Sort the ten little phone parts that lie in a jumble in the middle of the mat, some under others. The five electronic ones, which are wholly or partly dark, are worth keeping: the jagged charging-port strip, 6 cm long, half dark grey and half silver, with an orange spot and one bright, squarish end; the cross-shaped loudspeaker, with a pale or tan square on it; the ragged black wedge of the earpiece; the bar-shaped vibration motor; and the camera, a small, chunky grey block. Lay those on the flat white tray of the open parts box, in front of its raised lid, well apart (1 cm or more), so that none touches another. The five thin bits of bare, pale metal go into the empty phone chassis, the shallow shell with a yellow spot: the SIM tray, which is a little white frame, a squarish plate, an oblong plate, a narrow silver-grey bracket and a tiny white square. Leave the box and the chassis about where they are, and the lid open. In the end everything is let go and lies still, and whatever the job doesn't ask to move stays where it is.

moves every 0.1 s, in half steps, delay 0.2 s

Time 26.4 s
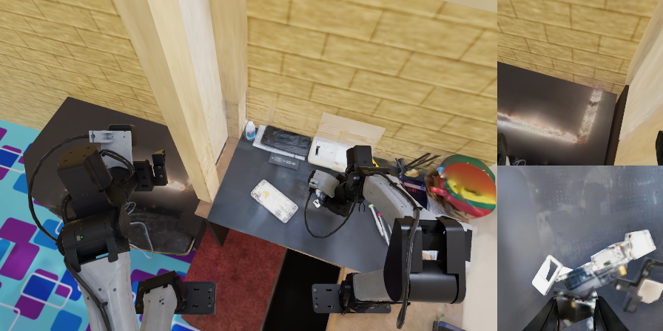C565 R559712317474596511541501591024 L443639323499554584600500501098

R500502498498500498505
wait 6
R501472510512500501500
R498440520527500503500
R501430522527516503500
R502430520525532505500
R510444519515546506500
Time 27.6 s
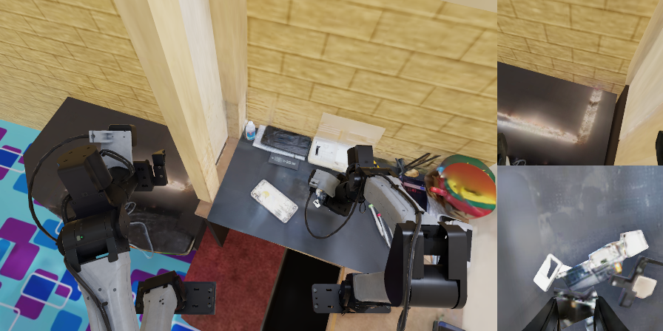C565 R559709318474595515541497591024 L443639323499554584600500501098

R521450522509552507500
R532452530509556507500
R541450539511558507500
R544446551517558506500
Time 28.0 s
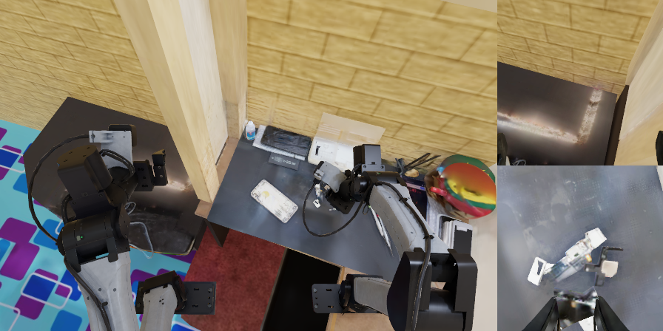C565 R561702320476594525559493580024 L443639323499554584600500501098

R548444561519558506500
R550446562521558504500
R550450564519558504500
R552456560517558504500
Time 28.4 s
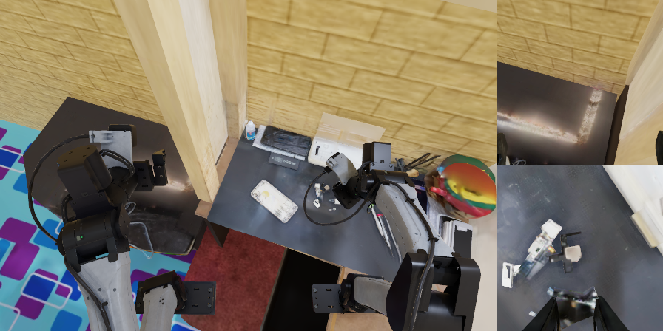C565 R567700324482593532580495560024 L443639323499554584600500501098

R554462560517558504500
R555468558517558504500
R555470558515558504500
R555472558515560504500
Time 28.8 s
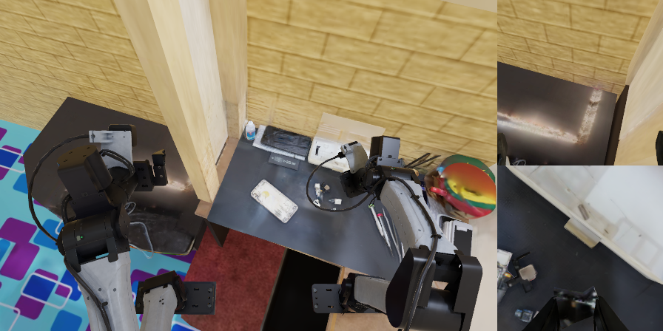C565 R574697331491591540594494535024 L443639323499554584600500501098

R558474559515560504500
R555476556517560504500
R555478552516560502500
R546482545516560502500
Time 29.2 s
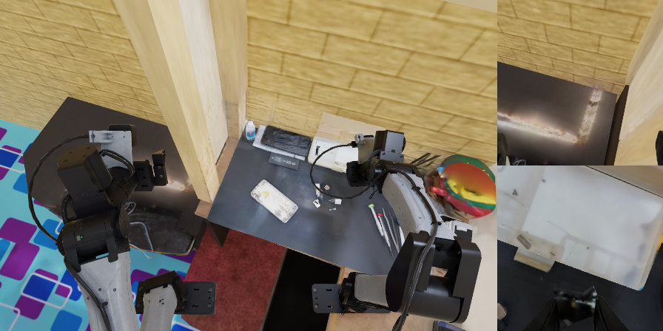C565 R580698337500590543600497507024 L443639323499554584600500501098

R539484540516560502500
R530488531514546500500
R523490525512530499500
R515492520512516497500
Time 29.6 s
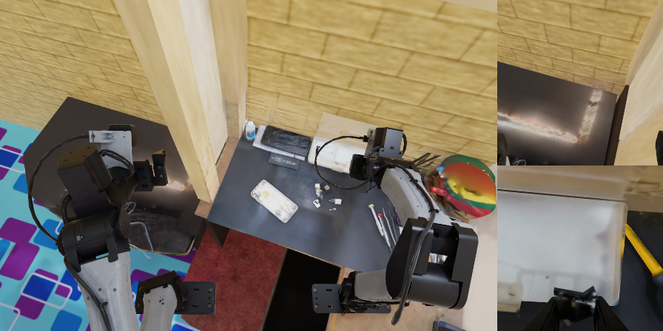C565 R586701341511589544598499479024 L443639323499554584600500501098

R508494517510508497500
R505500511506504497500
R503508506
R500508504
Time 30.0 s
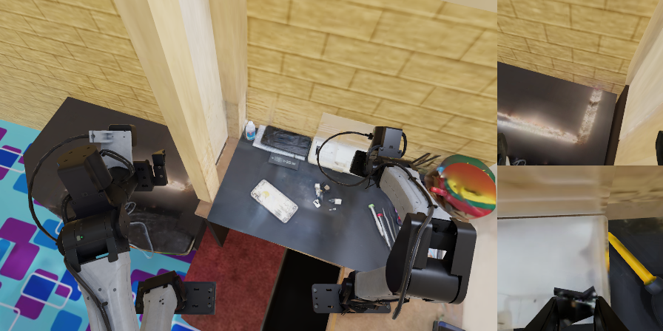C565 R588701343515587546595500469024 L443639323499554584600500501098

R498504504504498498500
R498498504504498498500
R498498504504498498500
R498496504504498498500
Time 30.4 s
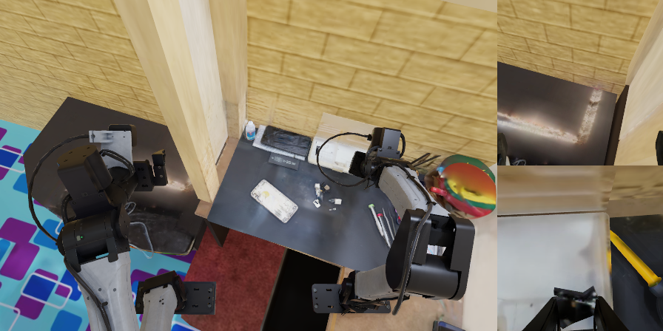C565 R588703343515588546595500469024 L443639323499554584600500501098

R498496504503498496500
R498496504504498498500
R498496504
R498496504504498498500
R498498504
R498498504
R498496504504498498514
R498494504504498498507
R498492504
R498488504506498497500
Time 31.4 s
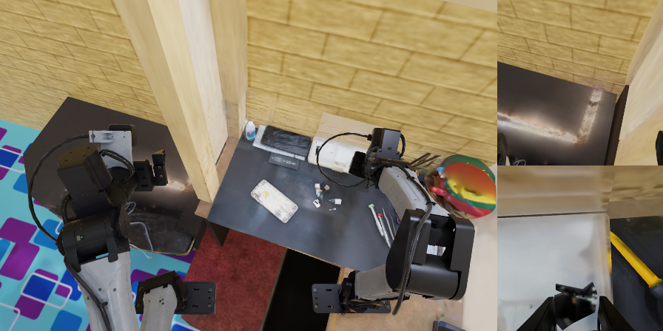C565 R588703344515587546595500469032 L443639323499554584600500501098

R501466508511498495500
R501442510519498494500
R501414512527498493500
R502392516533498490500
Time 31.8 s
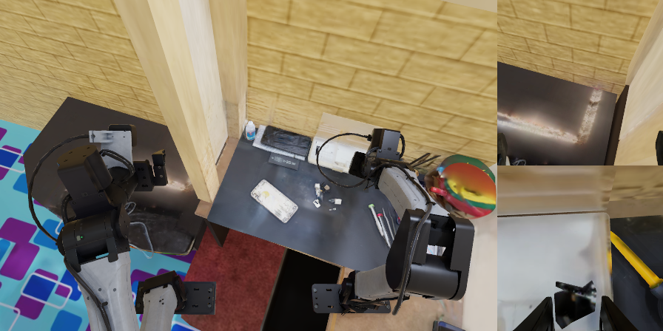C565 R588703344515587547595500469032 L443639323499554584600500501098

R478412499519492494500
R453440480505484495500
R436464468498482498500
R432472468500482498500
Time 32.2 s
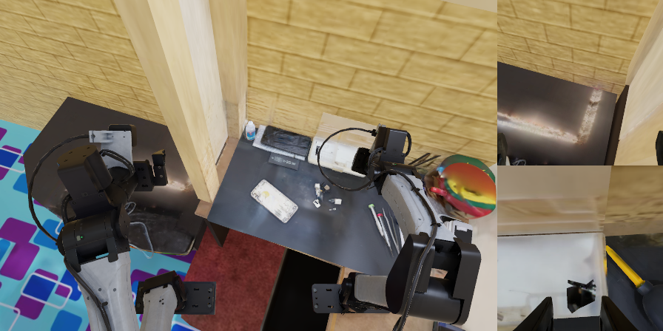C565 R586693343515582554596501471032 L443639323499554584600500501098

R433482464498486498500
R435496460496488500500
R434500458496490500500
R436504457496492500500
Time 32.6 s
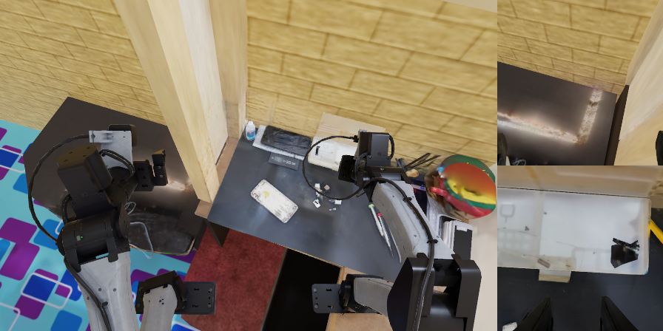C565 R572693336508586550599500483032 L443639323499554584600500501098

R439508459496490500500
R443514461496490500500
R456512467496492500500
R467518474496492502500
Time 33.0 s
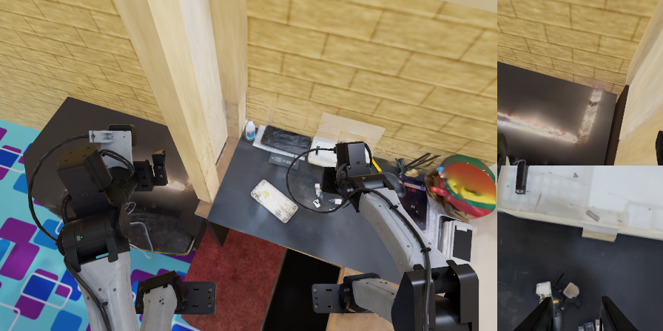C565 R562696329504589545600500491032 L443639323499554584600500501098

R478520483496490502500
R482520488496490502500
R481520494496490502500
R483520496496490502500
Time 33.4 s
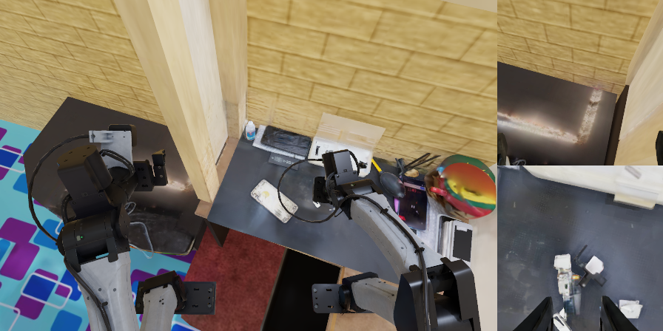C565 R557701324501591541600500495032 L443639323499554584600500501098

R485520496496490502500
R488514497496492502500
R490512499498492500500
R490512501498492500500
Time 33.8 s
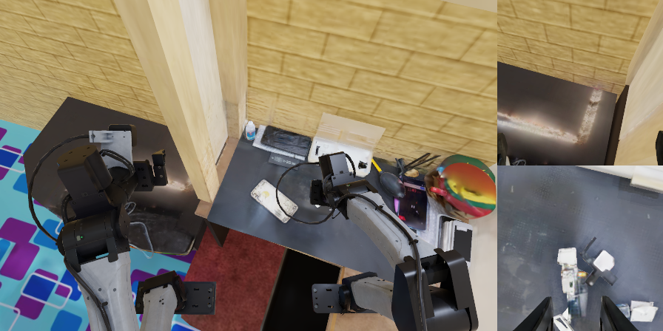C565 R555705323500593537600501497032 L443639323499554584600500501098

R492508501500492500500
R496506500500496500500
R500502502502498500500
hold
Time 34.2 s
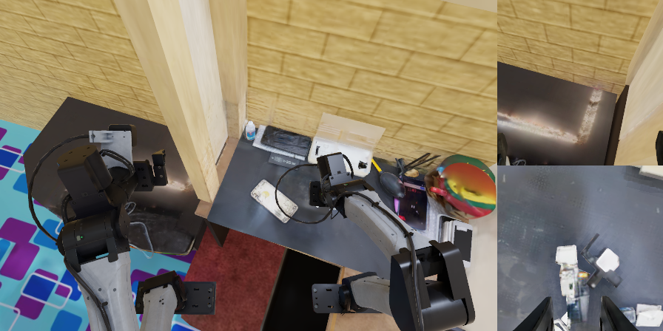C565 R555708322501594535600500497032 L443639323499554584600500501098

R498498504
R498496504
R498496504
R496496502
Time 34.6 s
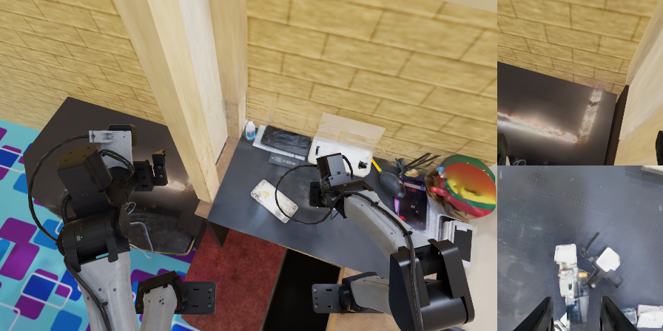C565 R555709322501594535600500497032 L443639323499554584600500501098

R496496502
R498496504
R498494504
R497494504
R497494504
R497494504
R498494504
R498494504
R497494504
R497494504
R498494504
R498494504
R497494504
R497494504
R497494504
R498494504
R498494504
R498494504
R497494504
R497494504
R493496505503502506500
R491498505501508510500
R492504501499508508500
R496510498497506504500
R498514496494504503500
R500516496494504501500
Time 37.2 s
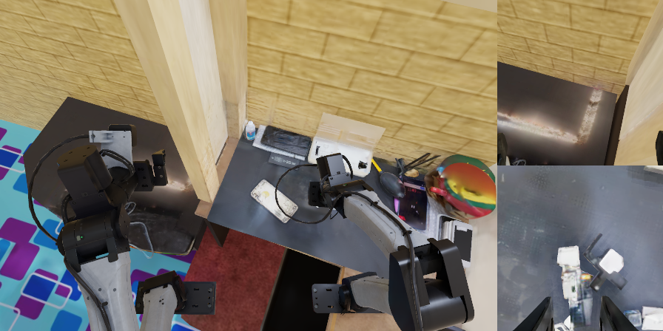C565 R555709322500594535600502496032 L443639323499554584600500501098

R500512496494502501500
R502510496
R500506498
R498504498
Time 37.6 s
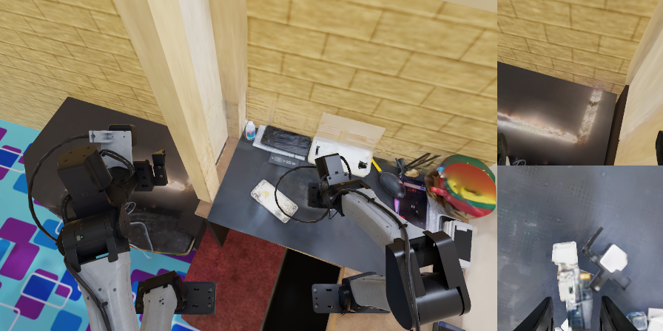C565 R555712322500595532600502495032 L443639323499554584600500501098

R498504496
R500504496
R500504496
R500504496
R500504496
R500504496
R498504496
R498504496
R500504496
R500504496
R500504496
R500504496
R498504496
R498504496
R500504496
R500504496
R500504496498502500495
R498504496498502500495
R500504496498502500490
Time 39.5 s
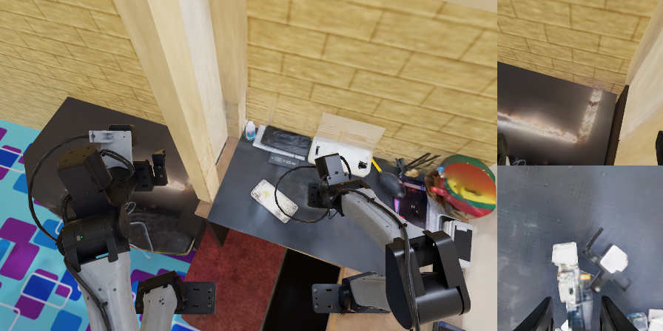C565 R555712322500595532600501495030 L443639323499554584600500501098

R500504498498502500490
R498504496498502502490
R498504496496502502491
R498504496496502502491
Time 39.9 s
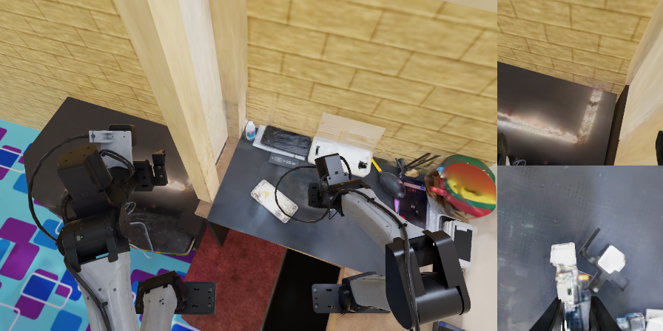C565 R555712322501595532600501494018 L443639323499554584600500501098

R498504496498500502495
R496504497498500502495
R496504497496500502495
R498504496496500502505
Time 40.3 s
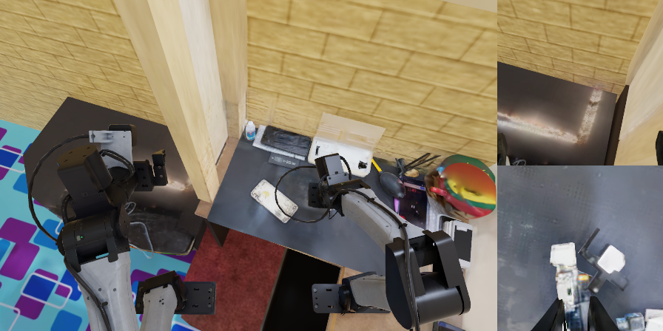C565 R555712322501595532600501494017 L443639323499554584600500501098

R498504496
R496504497
R496504497
R496504497
R496504497
R496504497
R496504497
R496504497
R493472507511500505500
R492442517523500507500
R497420525525508507500
R502410530525516503500
R513414557520524500500
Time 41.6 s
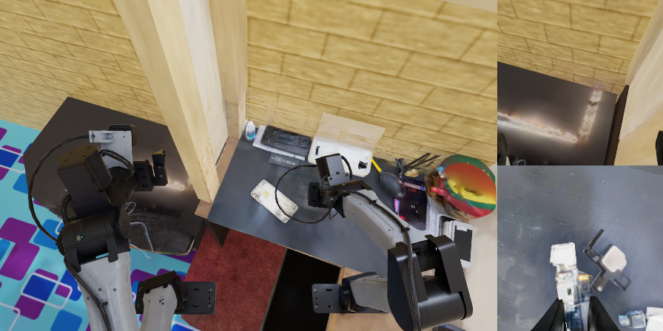C565 R555709322499594535600503494017 L443639323499554584600500501098

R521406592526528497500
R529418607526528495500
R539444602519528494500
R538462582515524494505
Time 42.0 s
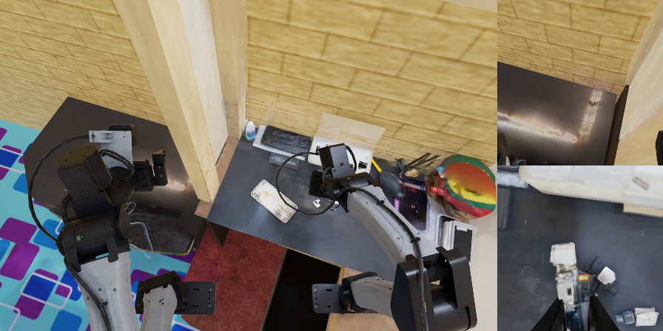C565 R555699329501591542599505487015 L443639323499554584600500501098

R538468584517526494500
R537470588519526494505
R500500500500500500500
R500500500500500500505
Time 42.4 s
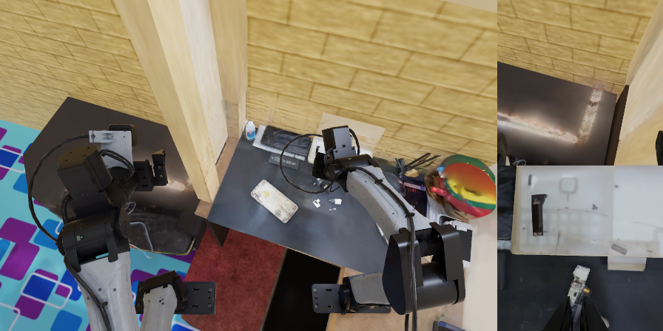C565 R559698343507589545597505475007 L443639323499554584600500501098

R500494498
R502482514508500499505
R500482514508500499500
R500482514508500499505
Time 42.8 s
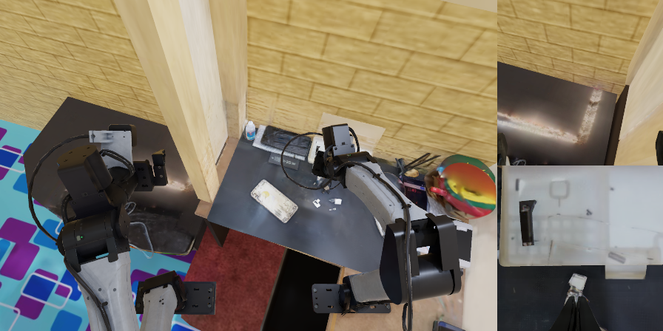C565 R559700341507591542597504474002 L443639323499554584600500501098

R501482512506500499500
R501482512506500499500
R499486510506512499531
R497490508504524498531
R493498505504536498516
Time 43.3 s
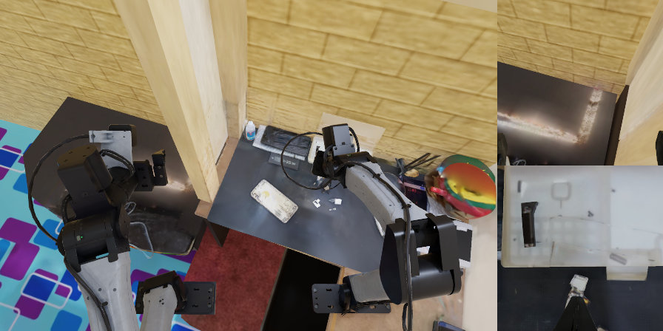C565 R559700341507590542596505474007 L443639323499554584600500501098

R493500505505544495500
R497496510507548495500
R504492514509550495500
R507484521511538495500
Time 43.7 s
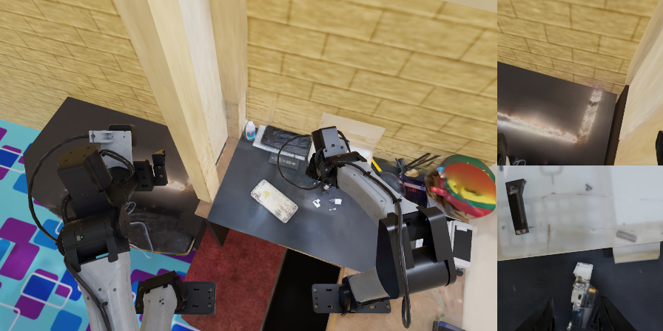C565 R557704338512592537592503462030 L443639323499554584600500501098

R507480523513526494500
R507482525513516494500
R505486524511510495500
R505486522511508495500
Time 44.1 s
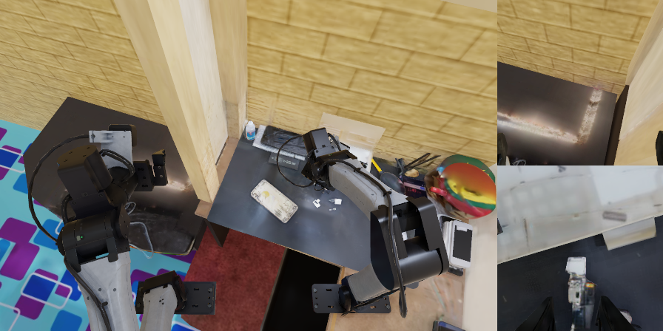C565 R557706337519592533585502447030 L443639323499554584600500501098

R504488520509504495500
R506492517507502495500
R506492515505502495500
R506490513505502493500
